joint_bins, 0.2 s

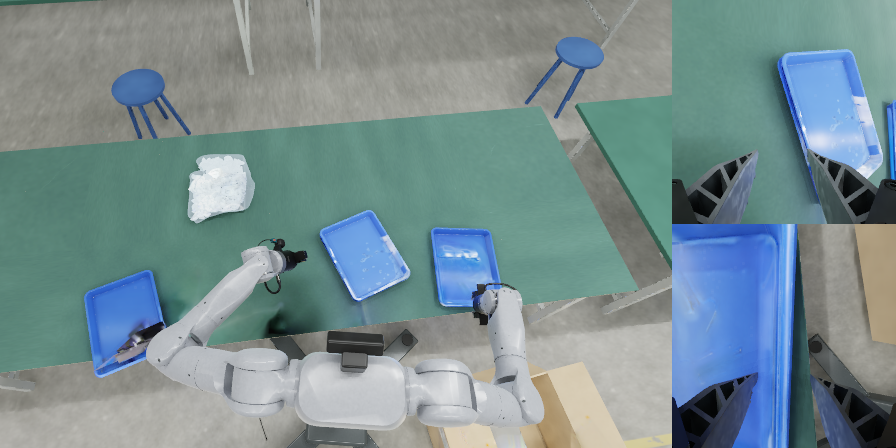R joints -95 -38 86 -78 142 9 -62, 358 -471 27, 23 1 -97, -97 -4 -23, 40. L joints 70 -29 -54 -110 -127 31 43, 434 171 175, 44 -40 -80, 15 -85 51, 38. Camera -87 45 1406, 48 1 -88, 6 -100 2

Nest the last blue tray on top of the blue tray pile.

131 127 126 132 127 129 128 0 146 149 117 118 147 126 105 121
